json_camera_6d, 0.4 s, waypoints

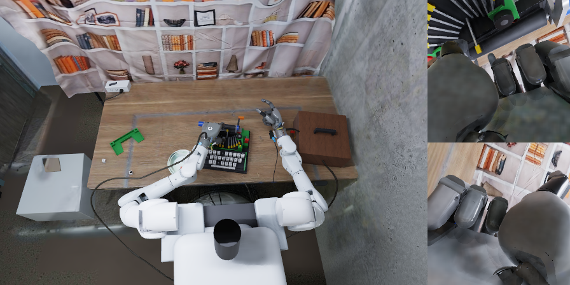R 248 -193 1420, -90 -41 14, -36 54 -76, 95, tips -60 -111 232, -64 -227 231, -14 -138 140, 5 -143 133, 20 -150 124. L 47 -48 1390, 28 14 95, -11 -98 18, 40, tips -68 144 222, -67 192 222, -32 150 130, -9 154 129, 2 168 111. Camera 1332, -1 -47 -88
{"right": {"position": [0.248, -0.193, 1.420], "rotation": [-0.233, 0.733, 0.638, -0.363, 0.543, -0.757], "gripper": 0.095, "thumb": [-0.060, -0.111, 0.232], "index": [-0.064, -0.227, 0.231], "middle": [-0.014, -0.138, 0.140], "ring": [0.005, -0.143, 0.133], "little": [0.020, -0.150, 0.124]}, "left": {"position": [0.047, -0.048, 1.390], "rotation": [-0.952, 0.157, 0.262, -0.112, -0.978, 0.178], "gripper": 0.040, "thumb": [-0.068, 0.144, 0.222], "index": [-0.067, 0.192, 0.222], "middle": [-0.032, 0.150, 0.130], "ring": [-0.009, 0.154, 0.129], "little": [0.002, 0.168, 0.111]}}

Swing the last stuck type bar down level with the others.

{"right": {"position": [0.248, -0.193, 1.420], "rotation": [-0.233, 0.733, 0.638, -0.363, 0.543, -0.757], "gripper": 0.095, "thumb": [-0.060, -0.111, 0.232], "index": [-0.064, -0.227, 0.231], "middle": [-0.014, -0.138, 0.140], "ring": [0.005, -0.143, 0.133], "little": [0.020, -0.150, 0.124]}, "left": {"position": [0.072, -0.054, 1.411], "rotation": [-0.941, 0.121, 0.315, -0.077, -0.986, 0.148], "gripper": 0.043, "thumb": [-0.068, 0.144, 0.222], "index": [-0.067, 0.192, 0.222], "middle": [-0.032, 0.150, 0.130], "ring": [-0.009, 0.154, 0.129], "little": [0.002, 0.168, 0.111]}}
